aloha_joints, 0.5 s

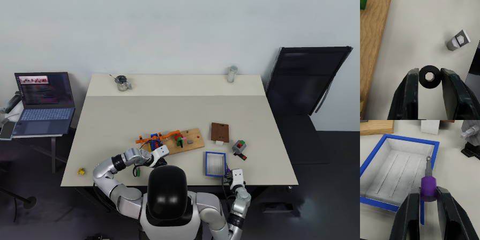R joints 24 -21 -36 -27 20 35 39, 208 -287 59, 86 14 -49, 16 -99 -1, 15. L joints -61 59 -47 -26 -82 63 -3, 240 31 91, 16 -58 -80, -92 -38 10, 21. Camera -180 -18 1068, 57 -2 -82, 0 -100 2
[-1.061, 1.037, -0.819, -0.456, -1.425, 1.104, -0.053, 0.26, 0.412, -0.365, -0.636, -0.474, 0.356, 0.606, 0.685, 0.18]

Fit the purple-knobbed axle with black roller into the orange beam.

[-1.053, 1.186, -0.659, -0.406, -1.534, 1.013, -0.313, 0.00, 0.379, -0.276, -0.501, -0.484, 0.297, 0.312, 0.755, 0.00]
